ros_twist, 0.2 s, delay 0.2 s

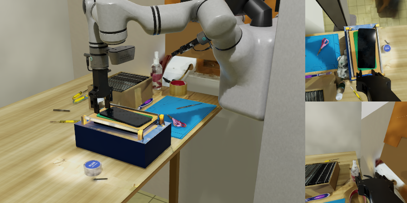R 523 -214 178, 82 15 -56, 18 -98 -1, 64. L 325 360 126, 0 0 -100, -19 98 0, 45. Camera -544 946 555, 68 -63 -37, -68 -73 0

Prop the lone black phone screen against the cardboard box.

right_twist: {linear: {x: 0.000, y: 0.000, z: 0.000}, angular: {x: 0.00, y: 0.00, z: 0.00}}
right_gripper: {position: 0.064}
left_twist: {linear: {x: -0.027, y: -0.003, z: 0.002}, angular: {x: 0.00, y: 0.00, z: 0.00}}
left_gripper: {position: 0.045}
